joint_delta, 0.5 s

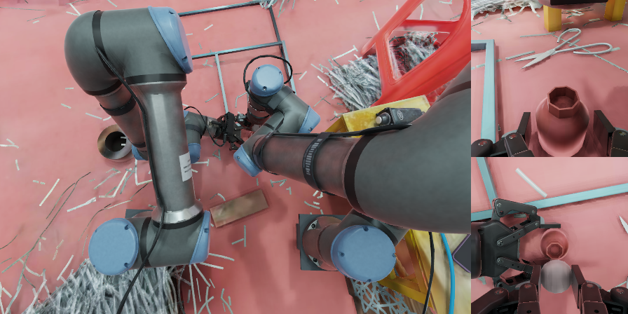R joints -43 -109 -134 -27 90 44, 380 -55 144, 0 1 -100, 4 -100 -1, 31. L joints -83 -152 -132 -4 29 109, 378 -54 23, -4 -89 -46, -100 5 0, 62. Camera 77 5 945, 23 1 -97, 3 -100 0

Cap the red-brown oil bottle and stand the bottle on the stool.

R499402493604500499469 L500500501499500500446
